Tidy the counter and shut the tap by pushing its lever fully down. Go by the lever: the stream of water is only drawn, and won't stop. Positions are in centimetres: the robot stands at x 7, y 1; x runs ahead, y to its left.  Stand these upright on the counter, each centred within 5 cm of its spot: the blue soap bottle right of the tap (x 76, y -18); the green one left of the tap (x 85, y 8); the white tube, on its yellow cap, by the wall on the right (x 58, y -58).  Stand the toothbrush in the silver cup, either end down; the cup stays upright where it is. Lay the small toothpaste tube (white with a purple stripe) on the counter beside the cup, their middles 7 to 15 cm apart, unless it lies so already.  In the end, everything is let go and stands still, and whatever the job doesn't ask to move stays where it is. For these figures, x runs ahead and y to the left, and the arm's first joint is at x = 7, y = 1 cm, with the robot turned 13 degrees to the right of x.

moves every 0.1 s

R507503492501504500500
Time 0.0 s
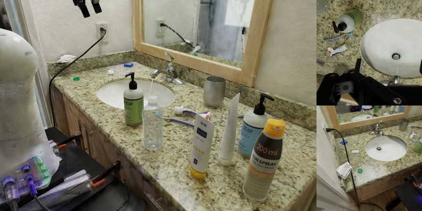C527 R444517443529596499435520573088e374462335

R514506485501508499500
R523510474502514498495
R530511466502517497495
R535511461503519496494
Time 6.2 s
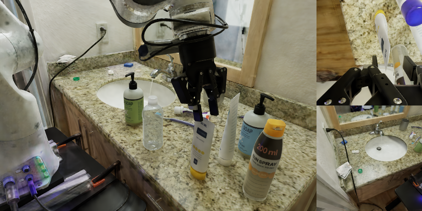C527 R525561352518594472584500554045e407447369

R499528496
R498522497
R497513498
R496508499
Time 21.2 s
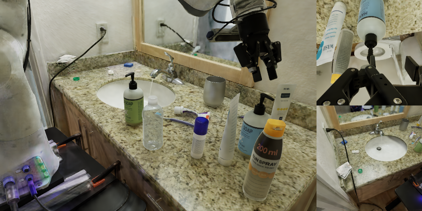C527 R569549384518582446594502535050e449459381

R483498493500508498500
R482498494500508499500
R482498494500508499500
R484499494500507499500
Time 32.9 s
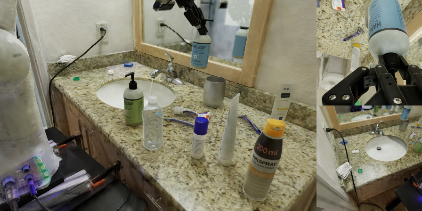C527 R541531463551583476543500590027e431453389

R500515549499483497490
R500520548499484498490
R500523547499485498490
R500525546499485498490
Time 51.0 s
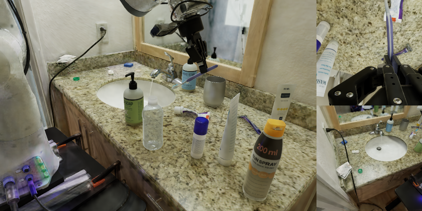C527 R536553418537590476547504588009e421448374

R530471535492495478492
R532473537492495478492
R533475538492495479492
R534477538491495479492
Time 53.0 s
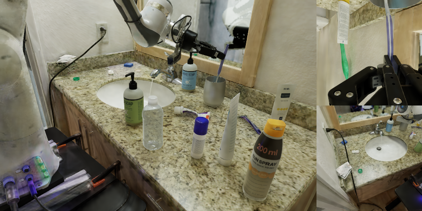C527 R560552451589535469531504595009e443459394

R504521501
R504516501
R504514501
R505512501
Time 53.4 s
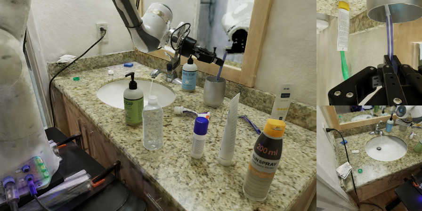C527 R559557451589535469531504595009e445461395

R505511501
R505510501
R505507501
R505506501
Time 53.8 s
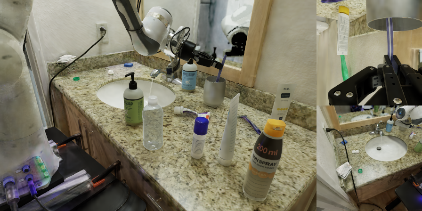C527 R559561451589535469531504595009e446463396

R505506501
R505507501
R505506501
R506504501
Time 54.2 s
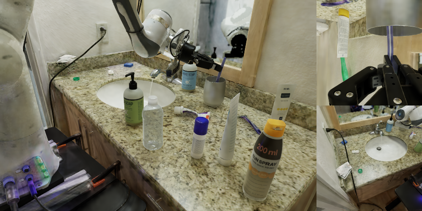C527 R559563451589535469531504595009e447463397

R506501501
R506499501500501499532
R506499501500501499532
R505499500499500500530
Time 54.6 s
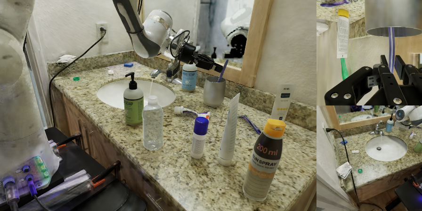C527 R560563451589535469532503595024e448464397

R504500500499500500521
R503500500499500500512
hold
hold
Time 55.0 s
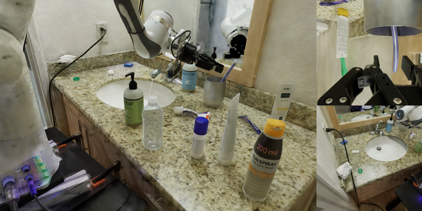C527 R561563451589534469532503595040e448464398

hold
hold
hold
hold
hold
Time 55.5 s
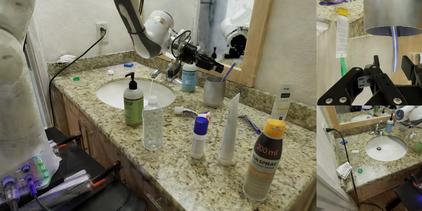C527 R561563451589534469532504595040e448464398

hold
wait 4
R491493503
R483486506
R475480508
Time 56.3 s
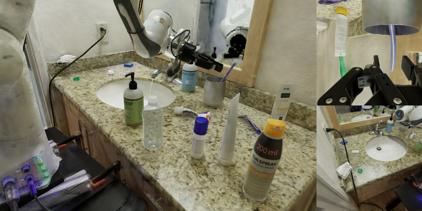C527 R560562453589534470531504595040e447464398

R468475507
R464482499502501506500
R462489491503501511500
R463501481505501517500
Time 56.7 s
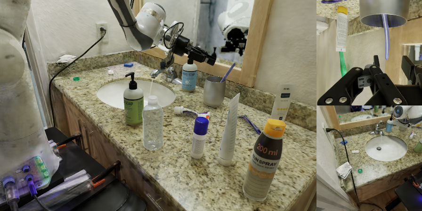C527 R552557456587538470531504595040e443460396

R464510476507500522500
R465517472509499525500
R466519470509499527500
R466520470510499527506
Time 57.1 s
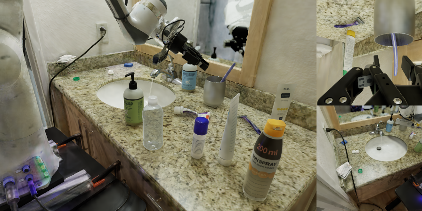C527 R545562451576559473530505595041e438456390

R465519471510499527506
R465519473510499526506
R465519474510499526500
R465519474510499526500
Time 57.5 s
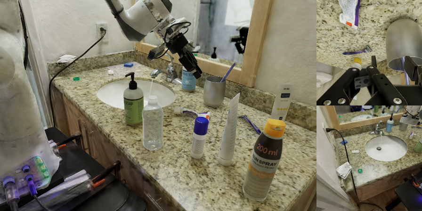C527 R537568445557579479527505596048e435453384

R466518475510499526500
R467518475510499525500
R467517476511499524500
R468517476511500524505
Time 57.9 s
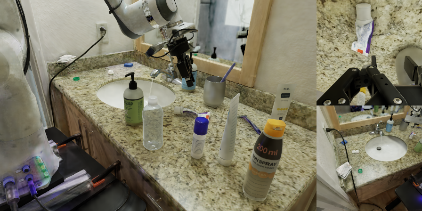C527 R529575439534593487525505597048e433452381

R470515478510500522505
R477510482508500516500
R480508484506500513500
R481507485505501511500
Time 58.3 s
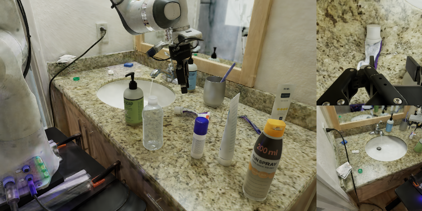C527 R523579435516598494523502597053e433452380

R482506486505501511500
R485503487504502508500
R487502488503502507500
R487502489502502507500
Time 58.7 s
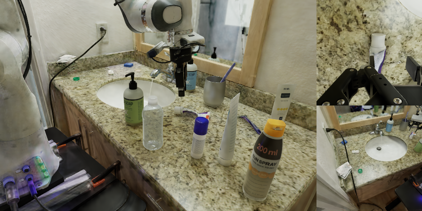C527 R521581433508600497522501598053e433452379

R487503489503502508500
R489502490503502507500
R490502490502503506500
R491503490502503506500
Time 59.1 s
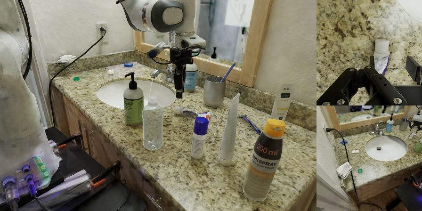C527 R518581432503600499521501598053e433452379

R492502493502503505500
R494501494502502503500
R496500495501502502500
R496500495501503502500
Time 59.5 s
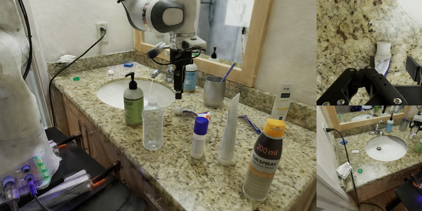C527 R518582431501600499521501598053e433452379

R496500495501503502500
R496500496501503502500
R497500496
R497500497
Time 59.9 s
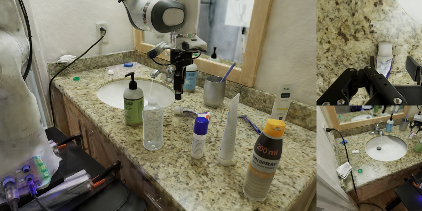C527 R517582430499600500523500597053e433452378

R497499499
R497499500
R498498500
R498498500
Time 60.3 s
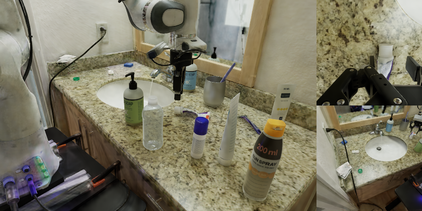C527 R517582430499600500523500597053e433452378

R499498499
R499498499
hold
hold
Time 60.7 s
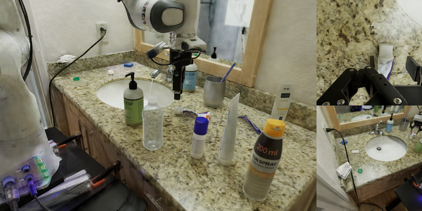C527 R517582430499600500523500597053e433451378

hold
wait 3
R503512501500498500500
R504523502500495500500
R505535502500495500500
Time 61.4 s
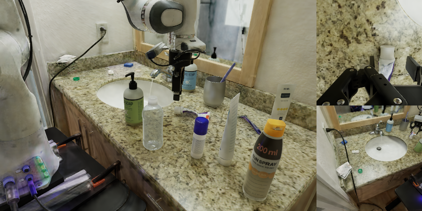C527 R516583430498600500522500598053e434452378

R507545503501495499500
R509546503500497499500
R509543502500497499500
R510535501
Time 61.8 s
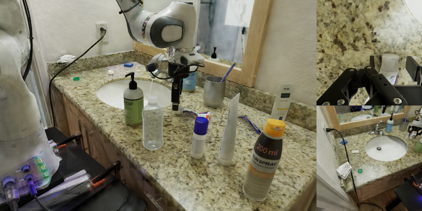C527 R515594430497600501519500598053e440454380

R511528501
R511520502
R511513502499499497500
R510509502499499497460
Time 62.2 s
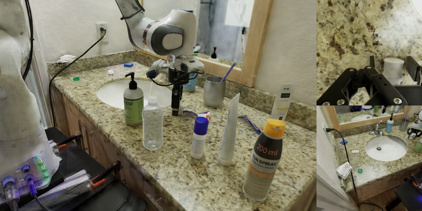C527 R515598430497600501518500598051e443456381

R510507503499500497460
R510507503499500497460
R510507503499500497460
R508507503500500498470
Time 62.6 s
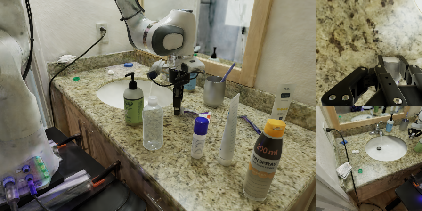C527 R517598429499600500518500598028e443456381

R505507503500500499472
R503507503500500500472
R501507502500500501472
R500507502
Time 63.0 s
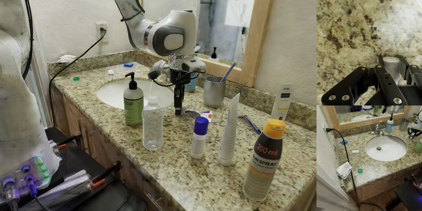C527 R518598430500600500518500598028e444456381

R500506502
R500506502
R500506501
R499496501
R499485501
R498473501
R498461500
R496458500
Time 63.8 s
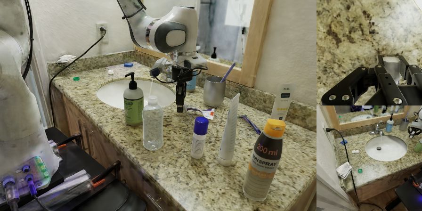C527 R520594430500600500519500598028e443456381

R493460500
R491470500
R489480500
R489487500
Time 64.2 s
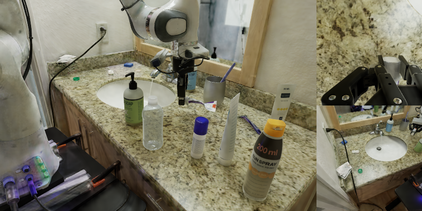C527 R520588430501600500519500598028e439454380

R489490500
R489491500
R489491500
R491491500
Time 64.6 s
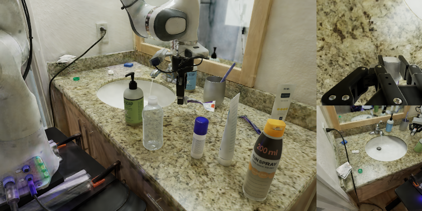C527 R519587431499600500519500598028e438453380

R494492499
R496495498
R498499497
R499502497
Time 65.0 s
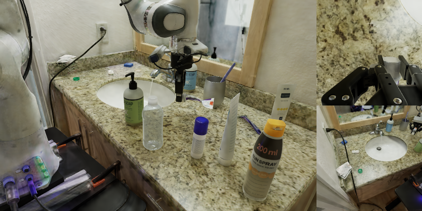C527 R518585431499600500518500598028e436452379

R500503498
R501502499
R502501500
R502501501
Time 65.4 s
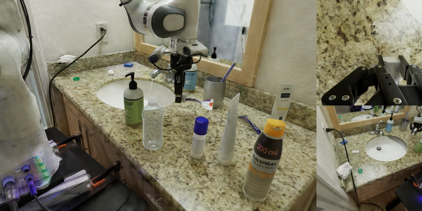C527 R517585430498600500518500598028e436452379

R502501501
R502501502
R502501501
R502501501
R502501501
R502501501
hold
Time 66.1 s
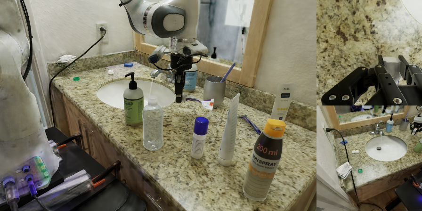C527 R517585430499600501518500598028e436453379

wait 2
R508503504
R516505508
R523512512
R528518514
R524517511
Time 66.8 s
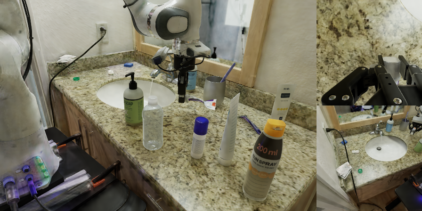C527 R521587433499600502518498598028e440454380

R519521507
R514522504
R511521502
R509516501
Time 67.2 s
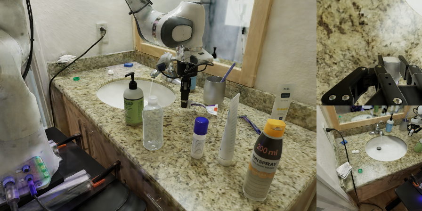C527 R523593434498600502517498599028e445457382

R508513501
R508511501498501499490
R507510500498502499490
R507510500497502499490
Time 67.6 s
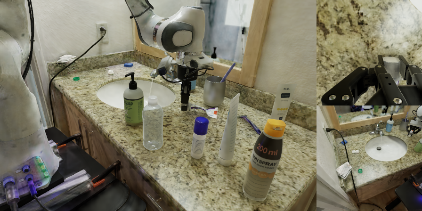C527 R523596434498600502517498599028e447458382

R507510500497502499490
R507511501498501499490
R507509502
R506507502
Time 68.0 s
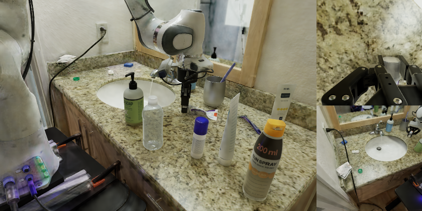C527 R524598434498600503517498598028e449459382

R506505501
R505506501497501499526
R505506501497501499526
R505506501497501499526
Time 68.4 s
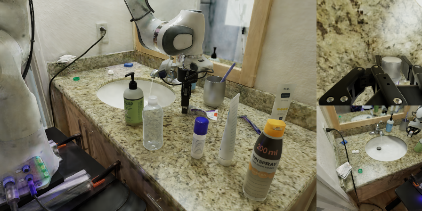C527 R524599434498600502517499598040e449459383

R505504501498501499518
R504502502499501499509
R503500501
R501498500
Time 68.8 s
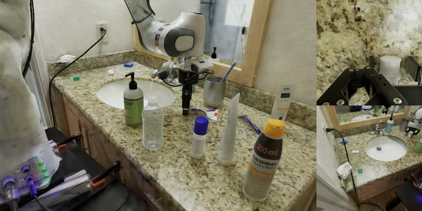C527 R525600434499600500518500598054e450460384

R500498499
R499498499
R499498499
R498498499
R498498499
R498498499
R498498499
R498498499
R498498499
R498498499
R498498499
R498499499
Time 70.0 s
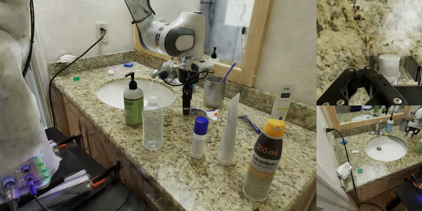C527 R526599434500600500518500598054e450460384

R498499499
R497500499
R498500499
R498500499
hold
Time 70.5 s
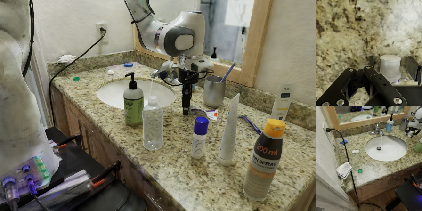C527 R525599434500600500518500598054e450460384

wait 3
R500488500
R500476500
R497464501499501500500
R492455501499502499500
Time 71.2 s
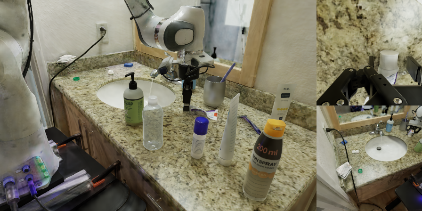C527 R526594434501600500518500598054e446458383

R480455503496507496500
R469459505494512493500
R459466506492515490500
R455470505491517488500
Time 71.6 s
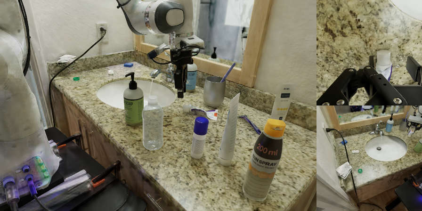C527 R519582437508599494529504596054e435453381

R454471503491517487500
R456471501490518487500
R458470499490518487500
R460469499490518486500
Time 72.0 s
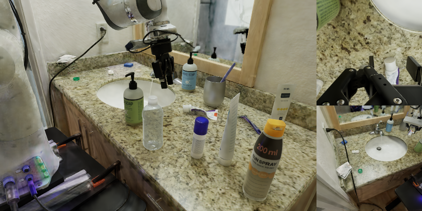C527 R506575439519597482546508589054e422449379

R459468497490519485500
R458466495489520484500
R458465490489520484500
R459465487489520483500
